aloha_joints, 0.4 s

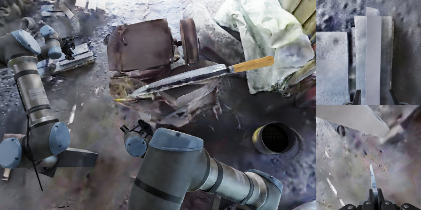R joints -5 -134 -123 12 82 114, 222 116 326, 18 40 -90, -48 -76 -44, 8. L joints -52 -169 -70 -31 91 95, 647 786 75, -1 1 -100, -84 -54 0, 42. Camera 162 -217 1431, 21 21 -96, 30 -95 -14
[-0.913, -2.950, -1.225, -0.536, 1.585, 1.660, 0.48, -0.088, -2.331, -2.155, 0.212, 1.426, 1.997, 0.09]

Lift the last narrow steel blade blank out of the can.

[-0.913, -2.950, -1.225, -0.536, 1.585, 1.660, 0.48, -0.048, -2.478, -2.003, 0.371, 1.377, 1.835, 0.00]
